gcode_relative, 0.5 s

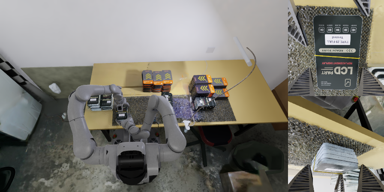R 423 106 62, 69 37 -62, -47 88 0, 119. L 526 117 58, 15 1 -99, -5 100 0, 119. Camera -170 -43 1379, 53 -3 -85, -5 -100 1

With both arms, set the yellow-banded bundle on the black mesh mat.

T1 G91 G1 X-31.8 Y-17.6 Z55.6 A0.0 B0.0 C0.0 S120.0
T2 G91 G1 X0.8 Y-0.3 Z66.4 A0.0 B-0.1 C0.0 S120.0
